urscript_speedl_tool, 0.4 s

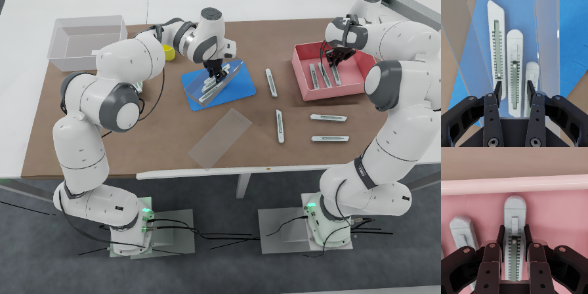R 505 1005 806, 0 100 -1, 99 0 11, 22. L -43 981 718, -1 100 0, 66 0 -75, 41. Camera 1026, -2 93 37, 100 2 0

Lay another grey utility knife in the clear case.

speedl(in_tool([0.002, 0.000, -0.107, 0.00, 0.00, 0.00]), a=5) # right
rq_move(255) # right
speedl(in_tool([-0.006, -0.001, -0.103, -0.01, 0.00, -0.01]), a=5) # left
rq_move(136) # left
